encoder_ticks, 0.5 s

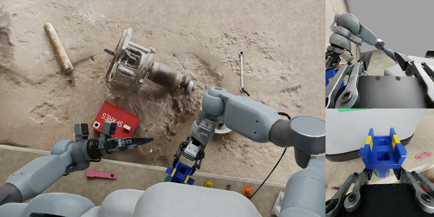R joints -12 72 -77 59 19 42 -73, 158 -11 212, -79 28 -54, 32 95 1, 54. L joints 72 -40 16 -78 -90 23 86, 233 112 448, 23 -88 41, -17 38 91, 65. Camera 100 44 1551, 21 3 -98, 14 -99 0
1909,2870,1169,2723,2266,2524,1221,54,2863,1592,2229,1166,1024,2304,3026,65

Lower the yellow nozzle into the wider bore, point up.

1939,2862,1176,2712,2308,2537,1174,55,2863,1592,2229,1166,1024,2304,3026,66
